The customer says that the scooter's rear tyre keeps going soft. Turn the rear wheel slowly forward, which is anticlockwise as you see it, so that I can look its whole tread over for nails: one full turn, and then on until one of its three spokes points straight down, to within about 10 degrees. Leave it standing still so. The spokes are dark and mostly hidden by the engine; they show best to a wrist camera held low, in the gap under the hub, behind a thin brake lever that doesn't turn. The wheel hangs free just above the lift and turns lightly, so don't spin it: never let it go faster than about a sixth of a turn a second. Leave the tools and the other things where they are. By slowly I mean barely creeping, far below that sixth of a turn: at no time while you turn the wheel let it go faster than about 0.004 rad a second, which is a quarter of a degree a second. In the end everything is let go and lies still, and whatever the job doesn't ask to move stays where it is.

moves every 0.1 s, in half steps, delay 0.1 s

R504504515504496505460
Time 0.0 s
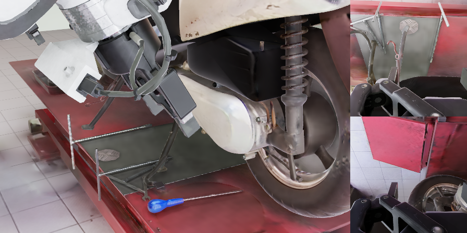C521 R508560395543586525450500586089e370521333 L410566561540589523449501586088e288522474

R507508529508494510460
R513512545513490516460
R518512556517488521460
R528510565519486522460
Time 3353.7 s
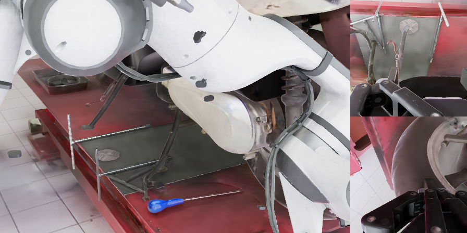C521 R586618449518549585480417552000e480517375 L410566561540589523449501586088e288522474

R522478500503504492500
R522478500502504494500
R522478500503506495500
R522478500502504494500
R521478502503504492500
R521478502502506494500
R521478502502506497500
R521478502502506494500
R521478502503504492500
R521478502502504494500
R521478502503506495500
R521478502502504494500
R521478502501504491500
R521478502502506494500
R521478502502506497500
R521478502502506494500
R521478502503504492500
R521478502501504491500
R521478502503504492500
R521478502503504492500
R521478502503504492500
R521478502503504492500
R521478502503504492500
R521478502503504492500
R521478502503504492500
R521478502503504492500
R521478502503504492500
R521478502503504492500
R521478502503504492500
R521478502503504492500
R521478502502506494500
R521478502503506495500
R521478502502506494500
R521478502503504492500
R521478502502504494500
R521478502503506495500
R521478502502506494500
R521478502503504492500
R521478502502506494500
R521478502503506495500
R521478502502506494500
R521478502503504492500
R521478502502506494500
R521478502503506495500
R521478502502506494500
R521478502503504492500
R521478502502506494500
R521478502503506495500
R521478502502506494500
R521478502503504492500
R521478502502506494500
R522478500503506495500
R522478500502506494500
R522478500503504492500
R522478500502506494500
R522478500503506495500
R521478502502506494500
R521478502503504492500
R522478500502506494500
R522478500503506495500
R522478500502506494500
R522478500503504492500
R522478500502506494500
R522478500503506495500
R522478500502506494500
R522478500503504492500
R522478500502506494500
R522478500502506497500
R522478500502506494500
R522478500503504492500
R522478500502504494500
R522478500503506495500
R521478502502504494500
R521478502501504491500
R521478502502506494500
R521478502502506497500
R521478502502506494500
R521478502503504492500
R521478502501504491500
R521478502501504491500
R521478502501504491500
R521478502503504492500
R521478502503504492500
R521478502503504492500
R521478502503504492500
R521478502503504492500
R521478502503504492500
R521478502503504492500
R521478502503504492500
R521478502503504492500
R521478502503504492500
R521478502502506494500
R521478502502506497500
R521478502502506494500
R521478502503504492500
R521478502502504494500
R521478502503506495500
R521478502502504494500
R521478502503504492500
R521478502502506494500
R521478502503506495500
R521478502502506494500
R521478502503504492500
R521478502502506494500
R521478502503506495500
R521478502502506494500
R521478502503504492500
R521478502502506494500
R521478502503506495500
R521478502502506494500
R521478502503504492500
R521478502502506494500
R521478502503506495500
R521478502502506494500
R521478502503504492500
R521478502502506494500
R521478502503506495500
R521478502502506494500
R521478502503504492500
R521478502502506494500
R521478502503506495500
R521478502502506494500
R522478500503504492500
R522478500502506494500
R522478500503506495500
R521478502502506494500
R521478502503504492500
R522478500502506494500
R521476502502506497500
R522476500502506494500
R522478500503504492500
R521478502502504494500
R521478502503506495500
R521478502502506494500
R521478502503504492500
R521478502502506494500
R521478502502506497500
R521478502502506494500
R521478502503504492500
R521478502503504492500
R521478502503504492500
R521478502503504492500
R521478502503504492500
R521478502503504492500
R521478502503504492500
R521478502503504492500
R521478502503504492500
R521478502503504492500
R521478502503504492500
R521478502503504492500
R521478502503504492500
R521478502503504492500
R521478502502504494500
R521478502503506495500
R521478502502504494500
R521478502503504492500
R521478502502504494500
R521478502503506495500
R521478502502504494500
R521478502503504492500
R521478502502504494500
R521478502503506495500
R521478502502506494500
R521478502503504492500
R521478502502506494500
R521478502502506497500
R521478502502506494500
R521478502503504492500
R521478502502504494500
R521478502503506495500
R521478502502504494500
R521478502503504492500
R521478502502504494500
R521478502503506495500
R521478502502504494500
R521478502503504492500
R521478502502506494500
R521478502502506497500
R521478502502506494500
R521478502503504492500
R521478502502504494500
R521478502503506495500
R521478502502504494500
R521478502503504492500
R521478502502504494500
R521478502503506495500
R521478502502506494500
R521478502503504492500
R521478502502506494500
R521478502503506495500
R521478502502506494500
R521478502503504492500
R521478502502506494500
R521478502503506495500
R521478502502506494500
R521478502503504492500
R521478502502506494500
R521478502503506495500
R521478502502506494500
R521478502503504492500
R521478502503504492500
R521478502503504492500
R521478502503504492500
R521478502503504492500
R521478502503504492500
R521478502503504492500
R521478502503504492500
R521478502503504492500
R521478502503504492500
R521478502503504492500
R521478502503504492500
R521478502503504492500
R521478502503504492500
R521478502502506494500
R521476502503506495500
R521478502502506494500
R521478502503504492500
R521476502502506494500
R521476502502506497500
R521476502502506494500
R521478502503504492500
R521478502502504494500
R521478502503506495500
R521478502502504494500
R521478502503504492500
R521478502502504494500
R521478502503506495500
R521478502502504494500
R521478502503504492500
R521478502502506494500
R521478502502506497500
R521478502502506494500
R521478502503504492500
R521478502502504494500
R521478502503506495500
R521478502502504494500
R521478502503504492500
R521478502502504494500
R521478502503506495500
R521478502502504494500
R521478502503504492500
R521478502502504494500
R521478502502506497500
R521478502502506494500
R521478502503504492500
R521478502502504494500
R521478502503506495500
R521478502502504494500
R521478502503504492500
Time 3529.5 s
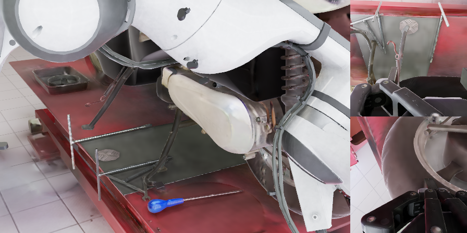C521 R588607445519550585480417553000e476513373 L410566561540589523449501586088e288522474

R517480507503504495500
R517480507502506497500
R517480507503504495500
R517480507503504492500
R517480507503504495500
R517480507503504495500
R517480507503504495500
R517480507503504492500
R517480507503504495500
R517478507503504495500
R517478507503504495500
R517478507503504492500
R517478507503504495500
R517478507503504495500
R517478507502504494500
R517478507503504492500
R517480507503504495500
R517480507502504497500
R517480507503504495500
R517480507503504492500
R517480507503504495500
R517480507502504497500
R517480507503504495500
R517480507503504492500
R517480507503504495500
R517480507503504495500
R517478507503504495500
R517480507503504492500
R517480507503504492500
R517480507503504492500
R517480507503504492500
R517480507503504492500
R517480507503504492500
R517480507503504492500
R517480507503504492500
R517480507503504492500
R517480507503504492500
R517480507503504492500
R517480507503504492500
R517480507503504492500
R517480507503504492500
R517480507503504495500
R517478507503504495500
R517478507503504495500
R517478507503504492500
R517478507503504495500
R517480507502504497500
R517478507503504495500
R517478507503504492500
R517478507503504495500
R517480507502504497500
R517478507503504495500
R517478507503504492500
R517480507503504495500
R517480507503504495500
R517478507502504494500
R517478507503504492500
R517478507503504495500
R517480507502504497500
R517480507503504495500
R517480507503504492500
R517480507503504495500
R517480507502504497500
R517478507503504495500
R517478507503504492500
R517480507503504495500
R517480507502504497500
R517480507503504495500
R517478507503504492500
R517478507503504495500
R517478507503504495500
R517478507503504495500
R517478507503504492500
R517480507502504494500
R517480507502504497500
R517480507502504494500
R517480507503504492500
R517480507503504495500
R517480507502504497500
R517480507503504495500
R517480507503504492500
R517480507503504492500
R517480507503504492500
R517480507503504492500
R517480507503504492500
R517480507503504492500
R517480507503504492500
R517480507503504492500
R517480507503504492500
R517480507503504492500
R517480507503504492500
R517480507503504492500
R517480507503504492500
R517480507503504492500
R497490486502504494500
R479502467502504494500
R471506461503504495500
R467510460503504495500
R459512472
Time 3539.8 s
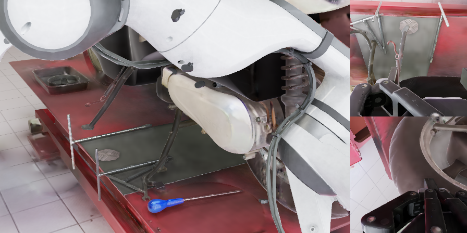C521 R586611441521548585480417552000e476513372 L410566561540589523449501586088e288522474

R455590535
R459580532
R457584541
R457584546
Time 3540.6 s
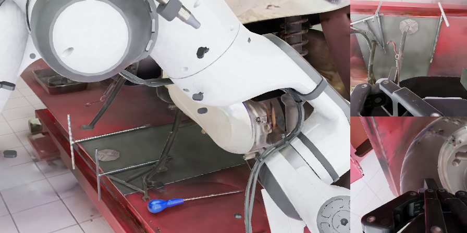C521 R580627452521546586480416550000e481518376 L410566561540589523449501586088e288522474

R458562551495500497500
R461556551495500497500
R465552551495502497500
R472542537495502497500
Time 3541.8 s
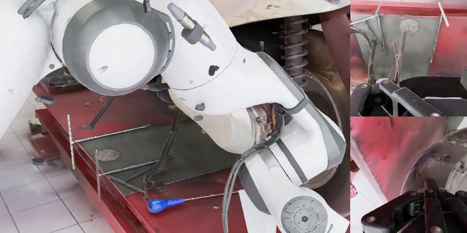C521 R573637468520547586480416550000e484523383 L410566561540589523449501586088e288522474

R478528514
R479526510
R481524504
R483522500
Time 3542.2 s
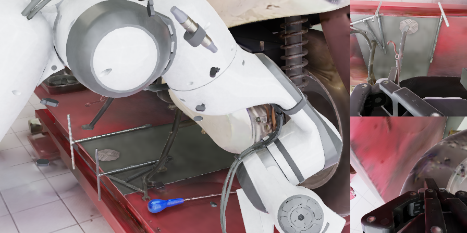C521 R572638470520547586480416550000e484524384 L410566561540589523449501586088e288522474

R483522500
R481518499
R484514499
R488506497
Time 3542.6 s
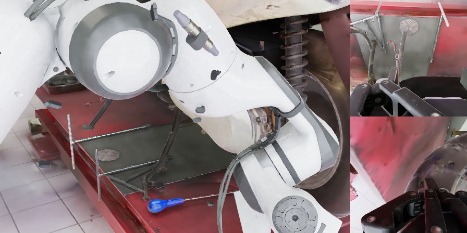C521 R571641471522548585479417552000e485525384 L410566561540589523449501586088e288522474

R492500494
R495496497
R497494498
R497494498
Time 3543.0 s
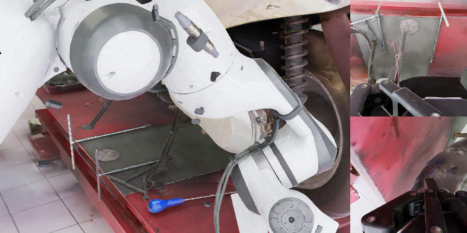C521 R570641470522548585479417552000e485525384 L410566561540589523449501586088e288522474

R498494499
R498494499
R498494499
R498494499
R498496499
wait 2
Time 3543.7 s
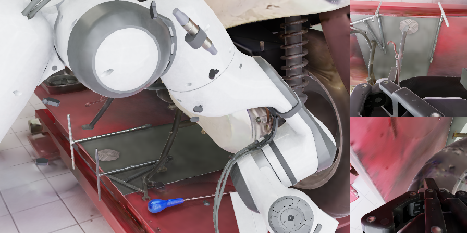C521 R570641470522548585479417552000e484524384 L410566561540589523449501586088e288522474

hold
R503502499
R503500499
R504500498501500498500
R504500498500500500500
R506500499502500501500
R506500499
R507500497501498498500
R507500497500500500500
R506500499502500501500
R504500501
R504500501501498498500
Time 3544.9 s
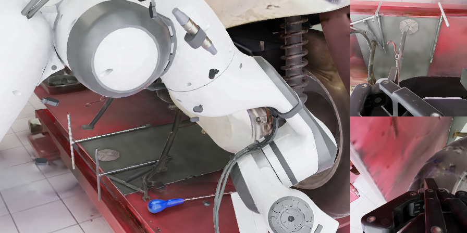C521 R570641470522548585479417553000e484524384 L410566561540589523449501586088e288522474

R505500503500498500500
R505500503502500501500
R503500502
R502502501500498500500
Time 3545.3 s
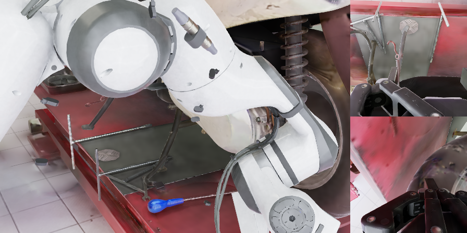C521 R571640470522548585479417552000e484524384 L410566561540589523449501586088e288522474

R502504501
R504504501501500503500
R504504501499500502500
R504504501500498500500
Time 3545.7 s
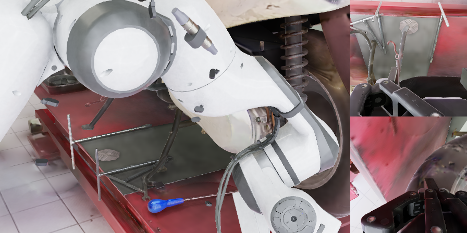C521 R571640470522548585479417552000e484524383 L410566561540589523449501586088e288522474

R502502501500500500500
R502502501501500503500
hold
R503502499498500499500
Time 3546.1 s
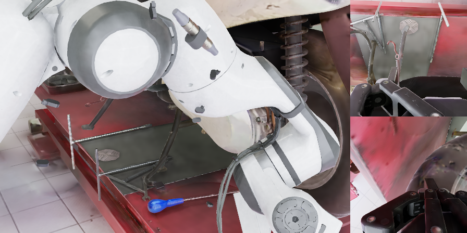C521 R572640470522548585479417552000e484525384 L410566561540589523449501586088e288522474

hold
hold
hold
hold
R500502500500500500500
hold
hold
R502502501
hold
hold
hold
hold
hold
hold
R500500500
hold
hold
R501500498
hold
hold
hold
hold
hold
hold
R502498501
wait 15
R500500500
hold
hold
R502500501
hold
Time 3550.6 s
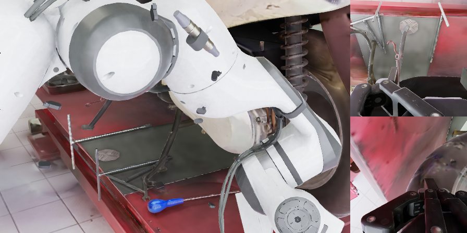C521 R573640470522548585479417552000e485525384 L410566561540589523449501586088e288522474

hold
hold
hold
hold
hold
R501500498
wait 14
R502500501
hold
hold
hold
hold
hold
hold
hold
hold
hold
hold
hold
R500498500
hold
hold
hold
R500500500
hold
R500500500
R501500498
R501500498
R502500501
R502500501
hold
hold
hold
hold
hold
R500500500
hold
hold
hold
hold
hold
hold
R501500498
R501498498
hold
hold
R500500500
hold
hold
R502500501
hold
hold
hold
hold
hold
hold
hold
hold
hold
hold
hold
hold
R503500499
hold
hold
R503498499
hold
hold
hold
hold
hold
R504498501
R504498501
R504498501
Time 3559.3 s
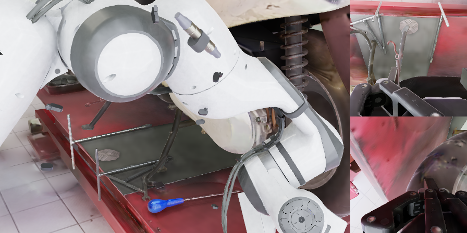C521 R573640469521548585479417552000e485525384 L410566561540589523449501586088e288522474

R504498501
R504498501
R504498501
R504498501
R504498501
R504498501
R504498501
R504498501
R506498499
R506498499
R506498499
R506498499
R506498499
R506498499
R504498501
R506498499
R506498499
R506498499
R506498499
R506498499
R506498499
R506498499
R506498499
R506498499
R507498500
R507498500
R507498500
R507498500
R507498500
R507498500
R507498500
R507498500
R507498500
R507498500
R507498500
R507498500
R507498500
R507498500
R507498500
R507498500
R509498501
R509498501
R509498501
R509498501
R510498500
R510498500
R510498500
R510498500
R510498500
R510498500
R510498500
R510498500
R510498500
R510498500
R510498500
R510498500
R510498500
R510498500
R510498500
R510498500
R510498500
R510498500
R510498500
R510498500
R510498500
R510498500
R512496501
R512496501
R512496501
R512496501
R512496501
R512496501
R512496501
R512496501
R512496501
R512496501
R513496502
R513494502
R513494502
R513494502
R513494502
R513494502
R513494502
R513494502
R513494502
R513494502
R513494502
R515494503
R515494503
R515492503
R515492503
R515492503
R515492503
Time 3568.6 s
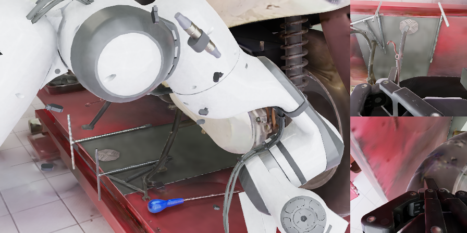C521 R574640469520548585479417552000e485525384 L410566561540589523449501586088e288522474

R515492503
R515492503
R515492503
R515492503
R515492503
R517492504
R517492504
R517492504
R517492504
R517490504
R517490504
R517490504
R517490504
R517490504
R517490504
R517490504
R517490504
R517490504
R517490504
R517490504
R517490504
R517490504
R517490504
R517490504
R517490504
R517490504
R517490504
R517490504
R517490504
R517490504
R517490504
R517490504
R518490502
R518490502
R517490504
R517490504
R518490502
R518490502
R518490502
R518490502
R518490502
R518490502
R518490502
R518490502
R518490502
R518490502
R518490502
R518490502
R518490502
R518490502
R518490502
R518490502
R518490502
R518490502
R518490502
R518490502
R518490502
R518490502
R518490502
R518490502
R518490502
R518488502
R518490502
R518490502
R518490502
R518490502
R518488502
R518488502
R518488502
R518488502
R518488502
R518488502
R518488502
R518488502
R518488502
R519488501
R519488501
R518488502
R518488502
R518488502
R518488502
R518488502
R518488502
R518488502
R518488502
R518488502
R518488502
R518488502
R518488502
R518488502
R518488502
R518488502
R518488502
R518488502
R518488502
R518488502
R518488502
R519488501
R519488501
R519488501
R518488502
R518488502
R519488501
R519488501
R519488501
R519488501
R519488501
R519488501
R519488501
R519488501
R519488501
R519488501
R519488501
R519488501
R519488501
R519488501
R519488501
R519488501
R519488501
R519488501
R519488501
R519488501
R519488501
R519488501
R519488501
R519488501
R519488501
R519488501
R519488501
R519488501
R519488501
R519488501
R519488501
R519488501
R519488501
R519488501
R519488501
R519488501
R519488501
R519488501
R519488501
R519488501
R519488501
R519488501
R519488501
R519488501
R519488501
R519488501
R519488501
R519488501
R519488501
R519488501
R519488501
R519488501
R520488499
R520488499
R520488499
R519488501
R519488501
R519488501
R519488501
R519488501
R519488501
R519488501
R519488501
R520488499
R520488499
R520488499
R520488499
R520488499
R519488501
R519488501
R520488499
R520488499
R520488499
R520488499
R520488499
R520488499
R520488499
R520488499
R520488499
R520488499
R520488499
R520488499
R520488499
R520488499
R520488499
R520488499
R520488499
R520488499
R520488499
R520488499
R520488499
R520488499
R520488499
R520488499
R520488499
R520488499
R520488499
R520488499
R520488499
R520488499
R520488499
R520488499
R520488499
R520488499
R520488499
R520488499
R520488499
R520488499
R520488499
R520488499
R520488499
R520488499
R520486499
R520486499
R520486499
R520488499
R520488499
R520486499
R520486499
R520486499
R520486499
R521486497
R521486497
R521486497
R520486499
R520488499
R520488499
R520486499
R520486499
R520486499
R520486499
R520486499
R520486499
R521486497
R521486497
R521486497
R521486497
R521486497
R521486497
R521486497
R521486497
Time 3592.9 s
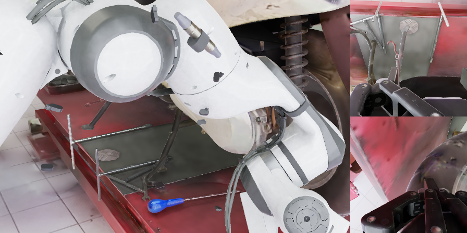C521 R574640469519548585479417552000e485526383 L410566561540589523449501586088e288522474

R521486497
R521486497
R521486497
R521486497
R521486497
R521486497
R521486497
R521486497
R521486497
R521486497
R521486497
R521486497
R521486497
R521486497
R521486497
R521486497
R521486497
R521486497
R521486497
R521486497
R521486497
R521486497
R521486497
R521486497
R521486497
R521486497
R521486497
R521486497
R521486497
R521486497
R521486497
R521486497
R521486497
R521486497
R521486497
R521486497
R521486497
R521486497
R521486497
R521486497
R521486497
R521486497
R521486497
R521486497
R521486497
R521486497
R521486497
R522486496
R522486496
R522486496
R521486497
R521486497
R521486497
R521486497
R521486497
R521486497
R521486497
R521486497
R521486497
R522486496
R521486497
R522486496
R522486496
R522486496
R522486496
R522486496
R522486496
R522486496
R522486496
R522486496
R522486496
R522486496
R522486496
R522486496
R522486496
R522486496
R522486496
R522486496
R522486496
R522486496
R522486496
R522486496
R522486496
R522486496
R522486496
R522486496
R522486496
R522486496
R522486496
R522486496
R522486496
R522486496
R522486496
R522486496
R522486496
R522486496
R522486496
R522486496
R522486496
R522486496
R522486496
R522486496
R522486496
R522486496
R522486496
R522486496
R522486496
R522486496
R522486496
R522486496
R522486496
R522486496
R522486496
R522486496
R522486496
R523486494
R523486494
R522484496
R522486496
R522486496
R522486496
R522486496
R522486496
R522486496
R522486496
R522486496
R522484496
R523484494
R523486494
R523486494
R522486496
R522486496
R523486494
R523484494
R522484496
R522484496
R523486494
R523486494
R523486494
R523484494
R523486494
R522486496
R523484494
R523486494
R522486496
R522486496
R523486494
R523486494
R522486496
R522486496
R523486494
R523486494
R523486494
R523484494
R523484494
R523484494
R523484494
R523484494
R523484494
R523484494
R523484494
R523484494
R523484494
R523484494
R523484494
R523484494
R523484494
R523484494
R523484494
R523484494
R523484494
R523484494
R523484494
R523484494
R523484494
R523484494
R523484494
R523484494
R523484494
R523484494
R523484494
R523484494
R523484494
R523484494
R523484494
R523484494
R523484494
R523484494
R523484494
R524484492
R524484492
R523484494
R523484494
R523484494
R523484494
R523484494
R523484494
R523484494
R523484494
R523484494
R523484494
R523484494
R523484494
R523484494
R523484494
R523484494
R523484494
R523484494
R523484494
R523484494
R523484494
R523484494
R523484494
R524484492
R524484492
R524484492
R523484494
R524484492
R523484494
R523484494501504496500
R524484492499504497500
R524484492501506498500
R523484494499506497500
R523484494501504496500
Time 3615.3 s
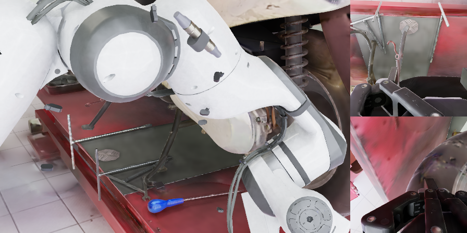C521 R574640468519548585479417552000e485526383 L410566561540589523449501586088e288522474

R523484494499506497500
R523484494501506498500
R524484492499506497500
R524484492499504494500
R524484492501504496500
R523484494499506497500
R523484494501506496500
R523484494499504494500
R523484494501506496500
R523484494499506497500
R523484494501506496500
R523484494499504494500
R524484492501506496500
R524484492499506497500
R524484492501506496500
R524484492499504494500
R524484492501506496500
R524484492499506497500
R524484492501506496500
R524484492499504494500
R524484492501506496500
R524484492499506497500
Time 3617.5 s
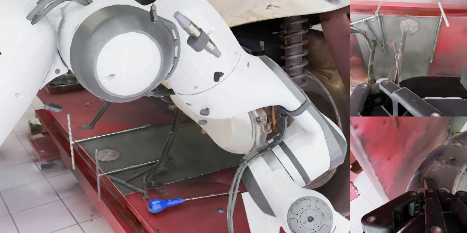C521 R574640468519549585480417552000e485525383 L410566561540589523449501586088e288522474

R524484492501506496500
R524484492499504494500
R524484492501506496500
R524484492499506497500
R524484492501506496500
R524484492499504494500
R524484492501506496500
R524484492499506497500
R524484492501506496500
R524484492499504494500
R524484492501506496500
R524484492501506498500
R524484492501506496500
R524484492499504494500
R524484492500504493500
R524484492500504493500
R524484492500504493500
R524484492500504493500
R524484492500504493500
R524484492500504493500
R524484492500504493500
R524484492500504493500
R524484492500504493500
R524484492500504493500
R524484492500504493500
R524484492500504493500
R524484492500504493500
R524484492501506496500
R524484492499506497500
R524484492501506496500
R524484492500504493500
R524484492501506496500
R524484492501506496500
R524484492501506496500
R524484492500504493500
R524484492501506496500
R524484492501506496500
R524484492501506496500
R524484492500504493500
R524484492501506496500
R524484492501506496500
R524484492501506496500
R524484492500504493500
R524484492501506496500
R524484492501506496500
R524484492501506496500
R524484492500504493500
R524484492501506496500
R524484492501506496500
R524484492501506496500
R524484492500504493500
R524484492501506496500
R524484492501506496500
R524484492501506496500
R524484492500504493500
R524484492501506496500
R526484491501506496500
R526484491501506496500
R526484491500504493500
R524484492501506496500
R524484492499506497500
R524484492501506496500
R524484492500504493500
R524484492501506496500
R526484491501506496500
R526484491501506496500
R526484491500504493500
R526484491501506496500
R524484492499506497500
R524484492501506496500
R524484492500504493500
R524484492501506496500
R524484492501506496500
R526484491501506496500
R526484491500504493500
R526484491500504493500
R526484491500504493500
R524484492500504493500
R524484492500504493500
R524484492500504493500
R524484492500504493500
R524484492500504493500
R524484492500504493500
R524484492500504493500
R524484492500504493500
R524484492500504493500
R524484492500504493500
R524484492500504493500
R524484492501506496500
R524484492499506497500
R524484492501506496500
R524484492500504493500
R524484492501506496500
R524484492499506497500
R524484492501506496500
R524484492500504493500
R526484491499506494500
R526484491501506496500
R526484491499506494500
R526484491500504493500
R526484491499506494500
R526484491501506496500
R526484491499506494500
R526484491500504493500
R526484491499506494500
R526484491501506496500
R526484491499506494500
R526484491500504493500
R526484491499506494500
R526484491501506496500
R526484491499506494500
R526484491500504493500
R526484491499506494500
R526482491501506496500
R526484491499506494500
R526482491500504493500
R526482491499506494500
R526484491501506496500
R526484491499506494500
R526484491500504493500
R526482491499506494500
R526482491499506497500
R526482491499506494500
R526482491500504493500
R526484491501506496500
R526484491501506496500
R526484491501506496500
R526484491500504493500
R526484491501506496500
R526484491501506496500
R526484491499506494500
R526484491500504493500
R526484491499506494500
R526484491499506497500
R526484491499506494500
R526484491500504493500
R526484491500504493500
R526484491500504493500
R526484491500504493500
R524484492500504493500
R524484492500504493500
R524484492500504493500
R524484492500504493500
R524484492500504493500
R524484492500504493500
R524484492500504493500
R524484492500504493500
R524484492500504493500
R524484492500504493500
R524484492499506494500
R524484492499506497500
R524484492499506494500
R524484492500504493500
R526484491499506494500
R526484491499506497500
R526484491499506494500
R526484491500504493500
R524484492499506494500
R526484491501506496500
R526484491499506494500
R524484492500504493500
R526484491499506494500
R526484491501506496500
R526484491499506494500
R526484491500504493500
R526484491499506494500
R526484491501506496500
R526484491499506494500
R526482491500504493500
R526482491499506494500
R526482491501506496500
R526484491499506494500
R526484491500504493500
R526482491499506494500
R526482491499506497500
R526482491499506494500
R526482491500504493500
R526484491501506496500
R526484491501506496500
R524484492499506494500
R524484492500504493500
R526484491499506494500
R526484491501506496500
R526484491499506494500
R526484491500504493500
R526484491501506496500
R526484491501506496500
R526484491499506494500
R526484491500504493500
R526484491499506494500
R526482491501506496500
R526482491499506494500
R526482491500504493500
R526484491499506494500
R526484491499506497500
R526484491501506496500
R526482491500504493500
R526482491500504493500
R526482491500504493500
R524484492500504493500
R524484492500506493500
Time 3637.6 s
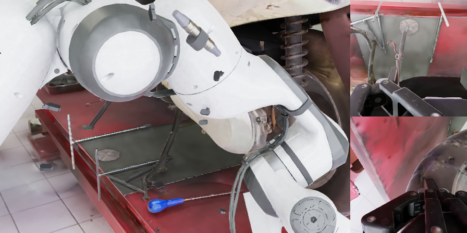C521 R575639467518549586480417552000e485525383 L410566561540589523449501586088e288522474

R524484492500506493500
R524484492500506493500
R524484492500506493500
R524484492500506493500
R524484492500506493500
R524484492500506493500
R524484492500506493500
R524484492500506493500
R524484492500506493500
R524484492501506496500
R524484492499506497500
R524484492501506496500
R524484492500506493500
R524484492501506496500
R524484492501506496500
R524484492501506496500
R524484492500506493500
R524484492501506496500
R524484492499506497500
R524484492501506496500
R524484492500506493500
R526484491499506494500
R526484491501506496500
R526484491499506494500
R526484491500504493500
R526484491499506494500
R526484491501506496500
R526482491499506494500
R526482491500504493500
R526482491499506494500
R526482491501506496500
R526484491501506496500
R526484491500506493500
R526482491501506496500
R526482491501506496500
R526482491501506496500
R526482491500506493500
R526482491501506496500
R526482491501506496500
R526482491501506496500
R526482491500506493500
R526482491501506496500
R526482491501506496500
R526482491501506496500
R526482491500506493500
R526482491501506496500
R526482491501506496500
R526482491501506496500
R526482491500506493500
R526482491501506496500
R526482491501506496500
R526482491501506496500
R526482491500506493500
R526482491501506496500
R526482491501506496500
R526482491501506496500
R526482491500506493500
R526482491500506493500
R526482491500506493500
R526482491500506493500
R526482491500506493500
R526482491500506493500
R526482491500506493500
R526482491500506493500
R526482491500506493500
R526482491500506493500
R526482491500506493500
R526482491500506493500
R526482491500506493500
R526482491500506493500
R526482491501506496500
R526482491501506496500
R526482491501506496500
R526482491500506493500
R526482491501506496500
R527482489501506496500
R527482489501506496500
R526482491500506493500
R526482491499506494500
R526482491499506497500
R526482491499506494500
R526482491500506493500
R526482491501506496500
R526482491501506496500
R526482491501506496500
R526482491500506493500
R526482491501506496500
R526482491501506496500
R526482491501506496500
R526482491500506493500
R526482491501506496500
R526482491501506496500
R526482491501506496500
R526482491500506493500
R526482491501506496500
R526482491501506496500
R526482491501506496500
R526482491500506493500
R527482489501506496500
R527482489501506496500
R527482489501506496500
R526482491500506493500
R526482491499506494500
R526482491499506497500
R526482491499506494500
R526482491500506493500
R526482491501506496500
R526482491501508496500
R526482491501506496500
R526482491500506493500
R526482491501506496500
R526482491501508496500
R526482491501506496500
R526482491500506493500
R526482491501506496500
R526482491501508496500
R526482491501506496500
R526482491500506493500
R526482491500506493500
R526482491500506493500
R526482491500506493500
R526482491500506493500
R526482491500506493500
R526482491500506493500
R526482491500506493500
R526482491500506493500
R526482491500506493500
R526482491500506493500
R526482491500506493500
R526482491500506493500
R526482491500506493500
R526482491501506496500
R526482491501508496500
R526482491501506496500
R526482491500506493500
R527482489501506496500
R527482489501508496500
R527482489501506496500
R527482489500506493500
R527482489501506496500
R527482489501508496500
R527482489501506496500
R527482489500506493500
R527482489501506496500
R527482489499508497500
R527482489501506496500
R527482489500506493500
R527482489499506494500
R527482489501506496500
R527482489499506494500
R527482489500506493500
R527482489501506496500
R527482489501506496500
R527482489501506496500
R527482489500506493500
R527482489499506494500
R527482489501508496500
R527482489499506494500
R527482489500506493500
R527482489499506494500
R527482489501508496500
R527482489501506496500
R527482489500506493500
R527482489501506496500
R527482489501508496500
R527482489501506496500
R527482489500506493500
R527482489501506496500
R527482489501508496500
R527482489501506496500
R527482489500506493500
R527482489501506496500
R527482489501508496500
R527482489501506496500
R527482489500506493500
R527482489501506496500
R527482489501508496500
R527482489501506496500
R527482489500506493500
R527482489500506493500
R527482489500506493500
R527482489500506493500
R527482489500506493500
R527482489500506493500
R527482489500506493500
R527482489500506493500
R527482489500506493500
R527482489500506493500
R527482489500506493500
R527482489500506493500
R527482489500506493500
R527482489500506493500
R527482489501506496500
R527482489501508496500
R527482489501506496500
R527482489500506493500
R527482489501506496500
R527482489501508496500
R527482489501506496500
R527482489500506493500
R527482489501506496500
R527482489499508497500
R527482489501506496500
R527482489500506493500
R527482489499506494500
R527482489501506496500
R527482489499506494500
R527482489500506493500
R527482489499506494500
R527482489501508496500
R527482489499506494500
R527482489500506493500
R527482489501506496500
R527482489501508496500
R527482489501506496500
R527482489500506493500
R527482489501506496500
R527482489501508496500
R527482489501506496500
R527482489500506493500
R527482489501506496500
R528482487501508496500
R528480487501506496500
R528480487500506493500
R528480487501506496500
R527482489501508496500
R527482489501506496500
R527482489500506493500
R527482489501506496500
R527482489499508497500
R527482489501506496500
R527482489500506493500
R527482489501506496500
R527482489501508496500
R527482489499506494500
R527482489500506493500
R527482489501506496500
R527482489501508496500
R527482489501506496500
R527482489500506493500
R527482489500506493500
R527482489500506493500
R527482489500506493500
R527482489500506493500
R527482489500506493500
R527482489500506493500
R527482489500506493500
R527482489500506493500
R527482489500506493500
R527482489500506493500
R527482489500506493500
R527482489500506493500
R527482489500506493500
R527482489501506496500
R528482487501508496500
R528482487501506496500
R527482489500506493500
R527482489501506496500
R527482489501508496500
R528482487501506496500
R528482487500506493500
R528482487501506496500
R527482489501508496500
R527482489499506494500
R528482487500506493500
R528482487499506494500
R528482487501508496500
R527482489501506496500
R527482489500506493500
R527482489501506496500
R527482489501508496500
R527482489501506496500
R527482489500506493500
R527482489501506496500
R528482487501508496500
R528482487501506496500
R528482487500506493500
R528482487501506496500
R528482487499508497500
R528482487501506496500
R527482489500506493500
R527482489501506496500
R527482489501508496500
R527482489501506496500
R527482489500506493500
R527482489501506496500
R527482489501508496500
R527482489501506496500
R528482487500506493500
R528482487501506496500
R528482487501508496500
R528482487501506496500
R528482487500506493500
R528482487501506496500
R528482487501508496500
R528482487501506496500
R528482487500506493500
R528482487501506496500
R527482489501508496500
R528482487501506496500
R528482487500506493500
R528482487500506493500
R527482489500506493500
R527482489500506493500
R527482489500506493500
R527482489500506493500
R527482489500506493500
R527482489500506493500
R527482489500506493500
R527482489500506493500
R527482489500506493500
R527482489500506493500
R527482489500506493500
R527482489500506493500
R527482489501506496500
R528482487501508496500
R528482487501506496500
R528482487500506493500
R528482487501506496500
R528482487501508496500
R528482487501506496500
R528482487500506493500
R528482487501506496500
R527482489499508497500
R528482487501506496500
R526482486500506493500
R526482486501506496500
R527482489501508496500
R527482489501506496500
R525482488500506493500
R527482489501506496500
R525482488501508496500
R528482487501506496500
R526482486500506493500
R526482486501506496500
R528482487501508496500
R526482486501506496500
R528482487500506493500
R526482486501506496500
R526482486501508496500
R528482487501506496500
R528482487500506493500
R526482486501506496500
R526482486501508496500
R526482486501506496500
R525482488500506493500
R526482486501506496500
R526482486501508496500
R526482486501506496500
R526482486500506493500
R526482486501506496500
R526482486501508496500
R526482486501506496500
R526482486500506493500
R526482486501506496500
R526482486499508497500
R526482486501506496500
R526482486500506493500
R526482486501506496500
R526482486501508496500
R526482486501506496500
R526482486500506493500
R526482486500506493500
R526482486500506493500
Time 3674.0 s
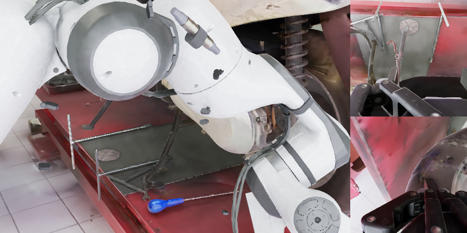C521 R575638466518549585479417552000e485525383 L410566561540589523449501586088e288522474

R525482488500506493500
R526482486500506493500
R526482486500506493500
R526482486500506493500
R525482488500506493500
R526482486500506493500
R526482486500506493500
R525482488500506493500
R526482486500506493500
R526482486500506493500
R525482488500506493500
R526482486501506496500
R526482486501508496500
R526482486501506496500
R526482486500506493500
R526482486501506496500
R526482486501508496500
R526482486501506496500
R526482486500506493500
R526482486501506496500
R526482486501508496500
R526482486501506496500
R526482486500506493500
R526482486501506496500
R526482486501508496500
R526482486501506496500
R526482486500506493500
R526482486501506496500
R526482486501508496500
R526482486501506496500
R526482486500506493500
R526482486501506496500
R526482486499508497500
R526482486501506496500
R526482486500506493500
R526482486501506496500
R526482486501508496500
R526482486501506496500
R526482486500506493500
R526482486501506496500
R526482486501508496500
R526482486501506496500
R526482486500506493500
R526482486501506496500
R526482486501508496500
R526482486501506496500
R526482486500506493500
R526482486501506496500
R526482486501508496500
R526482486501506496500
R526482486500506493500
R526482486501506496500
R526482486501508496500
R526482486501506496500
R526482486500506493500
R526482486501506496500
R526482486501508496500
R526482486501506496500
R526482486500506493500
R526482486500506493500
R526482486500506493500
R526482486500506493500
R526482486500506493500
R526482486500506493500
R526482486500506493500
R526482486500506493500
R526482486500506493500
R526482486500506493500
R526482486500506493500
R526482486500506493500
R526482486500506493500
R526482486500506493500
R526482486501506496500
R526482486501508496500
R526482486501506496500
R526482486500506493500
R526482486501506496500
R526482486501508496500
R526482486501506496500
R526482486500506493500
R526482486501506496500
R526482486501508496500
R526482486501506496500
R526482486500506493500
R526482486501506496500
R526482486499508497500
R526482486501506496500
R526482486500506493500
R526482486501506496500
R526482486501508496500
R526482486501506496500
R526482486500506493500
R526482486501506496500
R526482486501508496500
R526482486501506496500
R526482486500506493500
R526482486501506496500
R526482486502508497500
R526482486501506496500
R526482486500506493500
R526482486501506496500
R526482486501508496500
R526482486501508496500
R526482486500506493500
R526482486501508496500
R526482486501508496500
R526482486501508496500
R526482486500506493500
R526482486501508496500
R526482486501508496500
R526482486501508496500
R526482486500506493500
R526482486501508496500
R526482486501508496500
R526482486501508496500
R526482486500506493500
R526482486501508496500
R526482486501508496500
R526482486501508496500
R526482486500506493500
R526482486500506493500
R526482486500506493500
R526482486500506493500
R526482486500506493500
R526482486500506493500
R526482486500506493500
R526482486500506493500
R526482486500506493500
R526482486500506493500
R526482486500506493500
R526482486500506493500
R526482486500506493500
R526482486500506493500
R526482486501508496500
R526482486501508496500
R526482486501508496500
R526482486500506493500
R526482486501508496500
R526482486501508496500
R526482486501508496500
R526482486500506493500
R526482486501508496500
R527482485501508496500
R527482485501508496500
R527482485500506493500
R527480485501508496500
R527480485502508497500
R527480485501508496500
R526482486500506493500
R526482486501506496500
R526482486499508497500
R526482486501506496500
R526482486500506493500
R526482486501506496500
R526482486501508496500
R526482486501506496500
R526482486500506493500
R526482486501506496500
R526482486501508496500
R526482486501506496500
R526482486500506493500
R526482486501506496500
R526482486502508497500
R526482486501506496500
R526482486500506493500
R526482486501506496500
R526482486499508497500
R526482486501508496500
R526482486500506493500
R526482486501506496500
R526482486501508496500
R526482486501506496500
R526482486500506493500
R526482486501506496500
R526482486501508496500
R526482486501506496500
R526482486500506493500
R526482486501506496500
R526482486501508496500
R526482486501506496500
R526482486500506493500
R526482486500506493500
R526482486500506493500
R526482486500506493500
R526482486500506493500
R526482486500506493500
R526482486500506493500
R526482486500506493500
R526482486500506493500
R526482486500506493500
R526482486500506493500
R526482486500506493500
R526482486500506493500
R526482486500506493500
R526482486501508496500
R526482486502508497500
R526482486501508496500
R526482486500506493500
R526482486501508496500
R526482486502508497500
R526482486501508496500
R526482486500506493500
R526482486501508496500
R526482486502508497500
R526482486501508496500
R526482486500506493500
R526482486501508496500
R526482486502508497500
R526482486501508496500
R527482485500506493500
R527482485501508496500
R526482486501508496500
R527482485501508496500
R527482485500506493500
R527482485501506496500
R527482485501508496500
R527482485501508496500
R526482486500506493500
R526482486501508496500
R526482486501508498500
R526482486501508496500
R526482486500506493500
R526482486501506496500
R526482486501508496500
R526482486501506496500
R526482486500506493500
R526482486501506496500
R526482486501508496500
R526482486501506496500
R526482486500506493500
R526482486501506496500
R526482486501508496500
R526482486501506496500
R527482485500506493500
R527482485501506496500
R526482486501508496500
R526482486501506496500
R526482486500506493500
R526482486501506496500
R526482486501508496500
R526482486501506496500
R526482486500506493500
R526482486500506493500
R526482486500506493500
R526482486500506493500
R526482486500506493500
R526482486500506493500
R526482486500506493500
R526482486500506493500
R526482486500506493500
R526482486500506493500
R526482486500506493500
R526482486500506493500
R526482486500506493500
R526482486500506493500
R526482486501508496500
R526482486502508497500
R526482486501508496500
R526482486500506493500
R526482486501508496500
R526482486502508497500
R526482486501508496500
R526482486500506493500
R526482486501508496500
R526482486501508496500
R526482486501508496500
R526482486500506493500
R526482486501508496500
R526482486501508496500
R527482485501508496500
R527482485500506493500
R527482485501508496500
R527482485501508496500
R527482485501508496500
R527482485500506493500
R527482485501508496500
R527482485501508496500
R527482485501508496500
R527482485500506493500
R527482485501508496500
R527482485501508496500
R527482485501508496500
R527482485500506493500
R527482485501508496500
R527482485502508497500
R527482485501508496500
R527482485500506493500
R527482485501508496500
R527482485501508496500
R527482485501508496500
R527482485500506493500
R527482485501508496500
R527482485501508496500
R527482485501508496500
R527482485500506493500
R527482485501508496500
R527482485501508496500
R527482485501508496500
R526482484500506493500
R527482485501506496500
R527482485501508496500
R527482485501508496500
R527482485500506493500
R527482485500506493500
R527482485500506493500
R527482485500506493500
R527482485500506493500
R527482485500506493500
R527482485500506493500
R527482485500506493500
R526482486500506493500
R526482486500506493500
R526482486500506493500
R527482485500506493500
R526482486500506493500
R526482486500506493500
R527482485501508496500
R527482485501508498500
R527482485501508496500
R527482485500506493500
